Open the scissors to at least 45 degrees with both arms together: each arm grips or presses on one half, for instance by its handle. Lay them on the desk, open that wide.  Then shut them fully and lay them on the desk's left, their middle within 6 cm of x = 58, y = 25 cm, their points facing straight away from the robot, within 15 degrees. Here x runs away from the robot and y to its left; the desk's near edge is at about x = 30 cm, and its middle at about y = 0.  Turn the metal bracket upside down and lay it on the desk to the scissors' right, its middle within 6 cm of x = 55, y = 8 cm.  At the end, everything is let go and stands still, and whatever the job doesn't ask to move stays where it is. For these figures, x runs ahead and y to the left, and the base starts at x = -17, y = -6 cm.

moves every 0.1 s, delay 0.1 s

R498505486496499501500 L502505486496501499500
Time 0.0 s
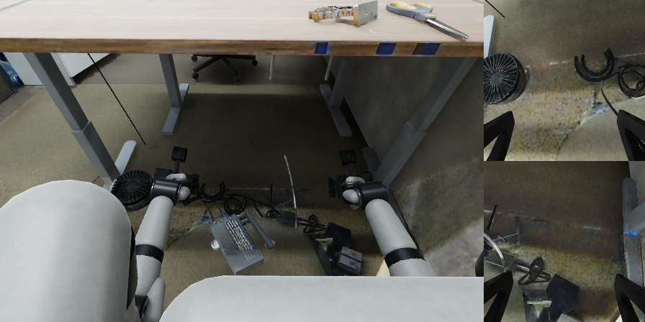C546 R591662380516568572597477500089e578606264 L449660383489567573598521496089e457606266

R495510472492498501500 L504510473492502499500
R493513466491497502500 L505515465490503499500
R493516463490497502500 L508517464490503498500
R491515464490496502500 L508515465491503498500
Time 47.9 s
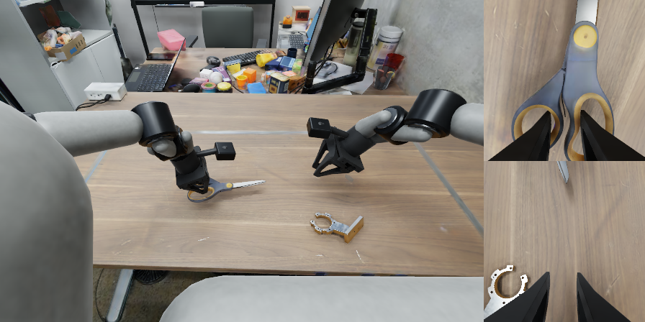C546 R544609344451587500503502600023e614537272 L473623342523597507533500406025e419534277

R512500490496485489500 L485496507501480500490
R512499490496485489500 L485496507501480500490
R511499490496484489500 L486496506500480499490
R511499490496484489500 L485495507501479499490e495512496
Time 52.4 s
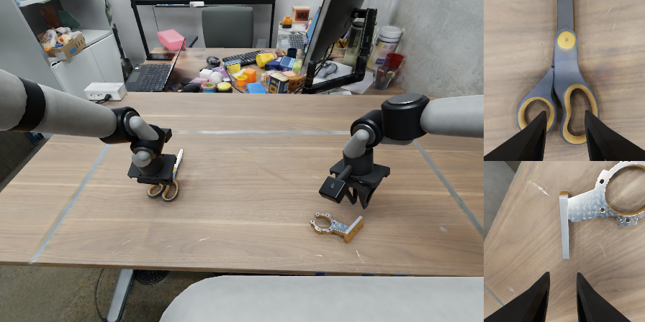C546 R567618326525592470441539571023e604524280 L446625348505597523599499484033e433516283

L497464493501518501500
L496478494500510501500
L495492496
L497501496
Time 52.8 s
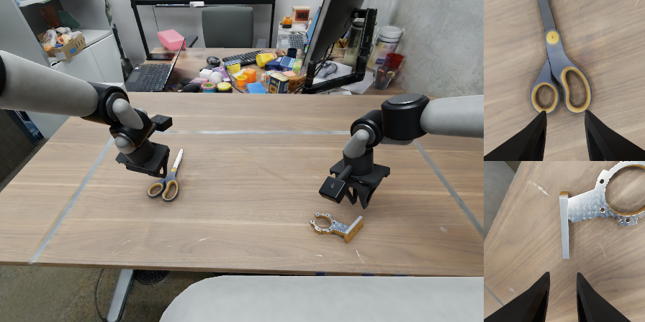C546 R567618326525592470441539571023e604524280 L446615347508597524595500469033e433509278

L497501496
L497501496
L498501497
L498501498
hold
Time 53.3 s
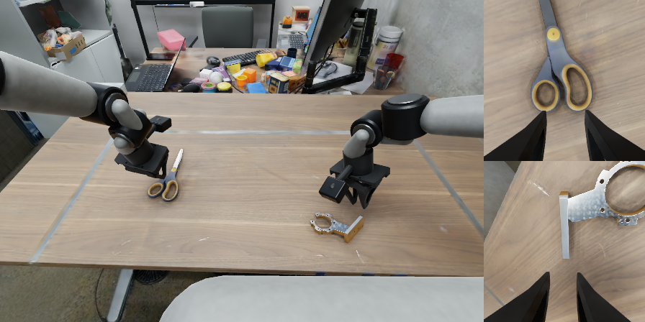C546 R567618326525592470441539571023e604524280 L445616347508597523595500469033e433509278

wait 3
R501509496500498500500
R502517493500496500500
R503519492500495500500
R502515494500497500500
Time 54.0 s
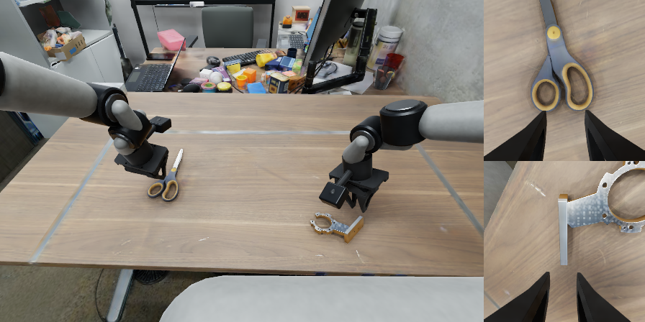C546 R568622324526592471438539568023e604525280 L445616346508597523595500469033e433509278

R502511496
R503510498e496498503
R504509497e496498503
R503506498
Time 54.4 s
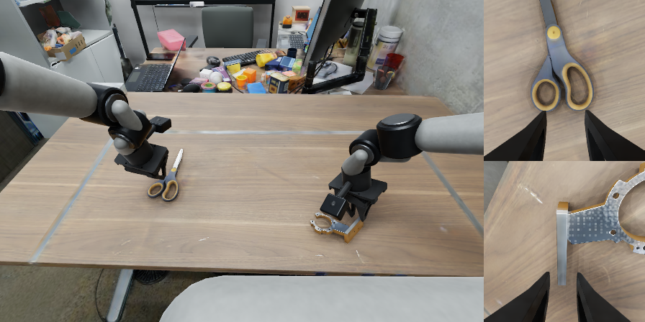C546 R569628321527592470438540567023e604526281 L445616346508597523595500469033e433509278

R500503503
R501505501
R502506499
R502505499
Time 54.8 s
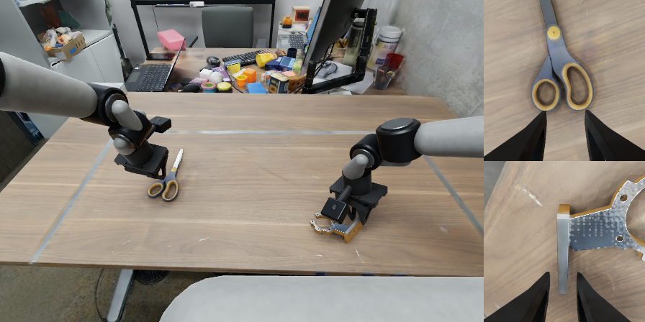C546 R569629322526592472437539568023e603526281 L445616346508597523595500469033e433509278

R502502500500500499476
R501501500500500499476
R501500500500499499490
R501500500500499499493
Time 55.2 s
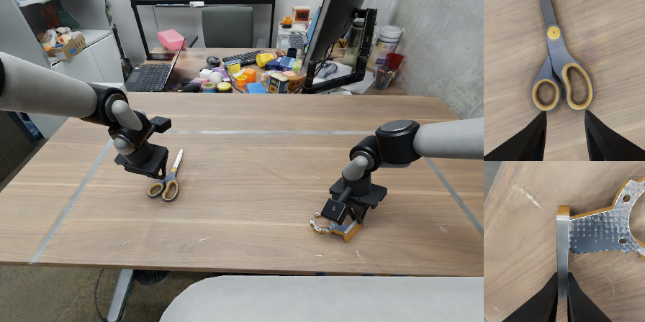C546 R569630322526592472438539568007e603527281 L445616346508597523595500469033e432509278

R501500500500500499493
R502500500500500499493
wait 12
R500485500500500501493 L503497499503503496500
R499470500 L506494498506506493500
R499460499500501501493 L506493498507506492500
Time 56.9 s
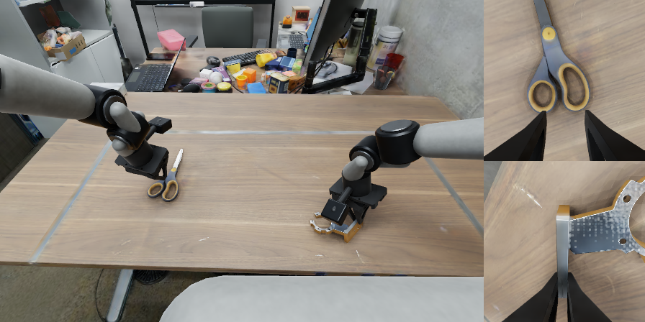C546 R570627321527592471437539567007e604525280 L447616345514596525594496465033e431508276

R489461505499505508493 L508490500509507489500
R481466506498508514493 L511489500510509487500
R478476505497509516493 L509490497510509487500
R479484504497509516493 L509490498510509487500
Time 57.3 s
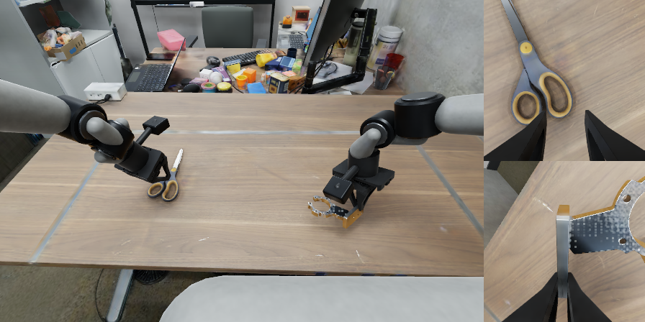C546 R563614323510594467438532572007e606521277 L450613345533588534587486453033e427508269

R477488505498509517493 L510490498510509486500
R478491504497509517493 L510492497510509487500e487507485
R478491505497509517493 L510493495509509487500e487509487
R477490506498510517493 L511491497509508486500
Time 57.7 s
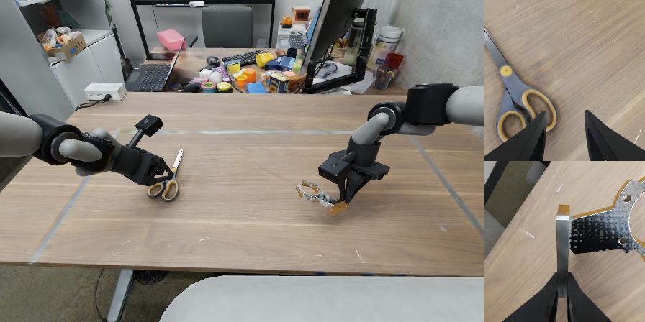C546 R554611325485592464441521578007e607522276 L455611343554575538576477439033e423510264

R478489506497510517493 L510490499510508486500
R478489506497509517493 L511490499511509486500
R478489507498510517493 L510491499510509487500
R477488506498510517493 L508490499510509487500
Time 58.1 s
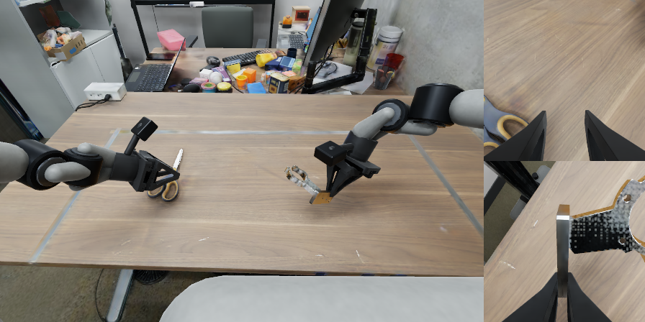C546 R545608327460584464448511584007e608526276 L460607341572557539562472426033e420514262

R478488507497509517493 L509489500510509487500
R478487508498509517493 L509491499510509487500
R477488507498510517493 L509491499510509487500
R477488506497510517493 L510491499510509487500
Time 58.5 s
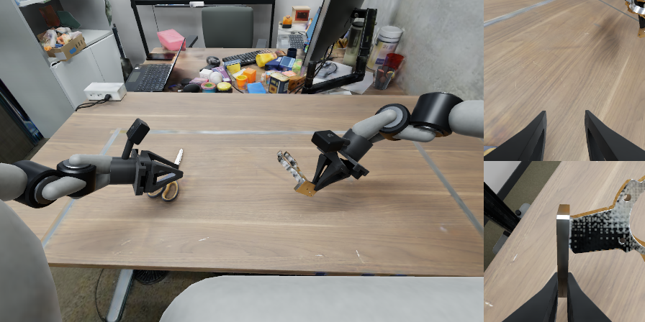C546 R536605329438571467457504590007e609530276 L463604340586537535545473415033e418520264

R478487507497509517493 L510491499510509486500
R478486508498509517493 L512491499510509486500
R477486508498510518493 L513492498510509486500
R477487508498510518493 L513492498510509486500
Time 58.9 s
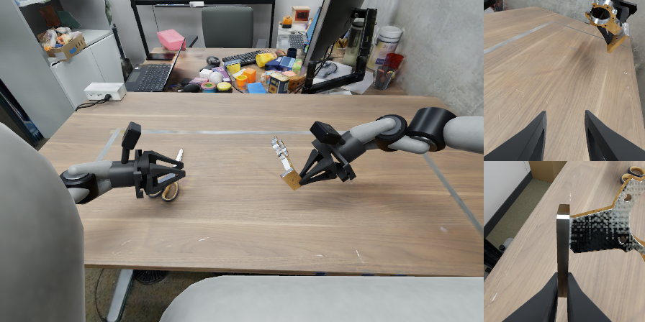C546 R528602331420554474469499595007e610535276 L467600338595515526529479407033e417528268

R477487507498509517493 L512492499509509486500
R476485507498509517493 L512492499509509486500
R476484508498509518493 L514491499510509486500
R476484508497509518493 L516491498510509486500
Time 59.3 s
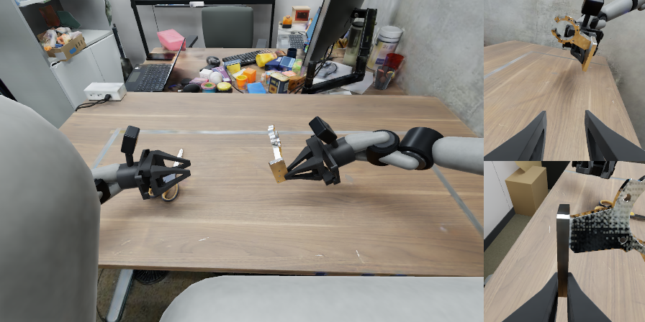C546 R520599334407533484482497598007e610541277 L471597337599493513512488402033e418538272

R477485507497509517493 L526489498509509487500
R479486507498508516493 L531487499508507488500e503523506
R484487505499506512493 L527488500506505491500e502518503
R488488505500504509493 L523492499503502495500
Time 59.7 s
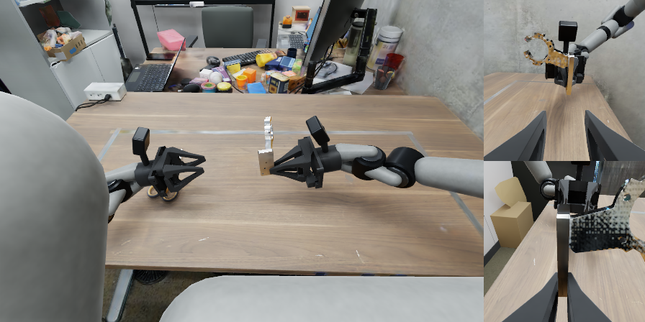C546 R512597336401515493492499600007e609548277 L481592337597477501501498400033e419546275

R491488505500504508493 L520495499
R492488506500504507493 L518492502
R494490505499503506493 L516491503
R495489505500502505493 L513491504502500499500
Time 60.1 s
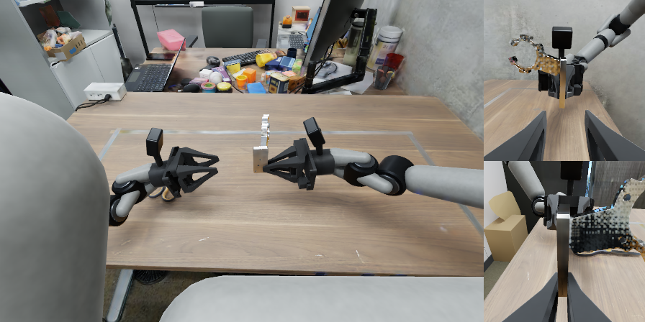C546 R509596336400508496496499600007e608551278 L487592335597476501500498400033e420547276

R495489505500502505493 L512494503
R496490505501503504493 L511494503
R497491505500503504493 L510494502
R497491503500502504493 L510493502
